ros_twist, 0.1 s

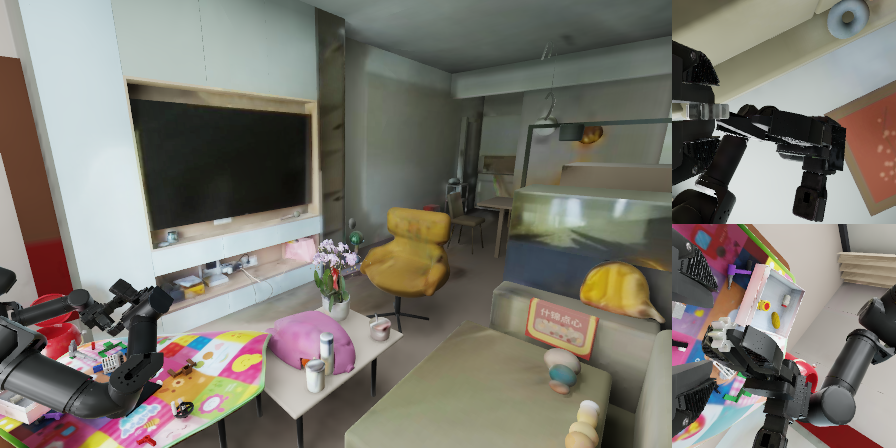R 374 -42 368, -10 83 -55, 91 30 29, 49. L 372 0 345, -28 -95 14, -36 24 90, 14. Camera -243 -1218 1021, 89 39 -24, 41 -91 0

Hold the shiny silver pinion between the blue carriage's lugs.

right_twist: {linear: {x: -0.011, y: 0.058, z: -0.035}, angular: {x: 0.00, y: 0.00, z: 0.00}}
right_gripper: {position: 0.049}
left_twist: {linear: {x: 0.000, y: 0.000, z: 0.000}, angular: {x: 0.00, y: 0.00, z: 0.00}}
left_gripper: {position: 0.000}
